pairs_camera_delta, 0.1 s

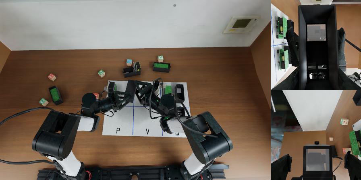R 4 -13 818, -74 -60 32, 0 47 88, 79. L -29 34 795, 95 -27 14, 0 -46 -89, 40. Camera 899, 0 -45 -89

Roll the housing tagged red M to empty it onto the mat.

R: position x=+35 y=+30 z=-18 rotation rx=+0.6 ry=-0.2 rz=-0.8 grip=+1 | L: position x=-22 y=+3 z=+0 rotation rx=+1.0 ry=-4.6 rz=+1.7 grip=-14
